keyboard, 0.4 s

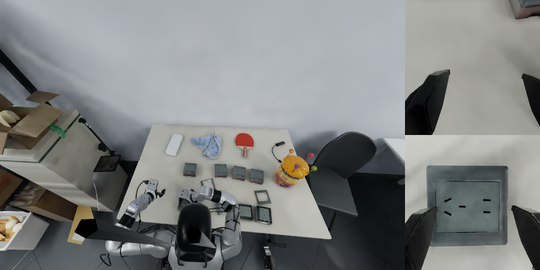R -91 971 315, -46 88 10, 20 -1 98, 68. L -259 922 372, 23 67 70, 95 0 -31, 68. Camera 1033, 0 76 65, 100 0 0

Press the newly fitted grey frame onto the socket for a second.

R> a1 f10 s2
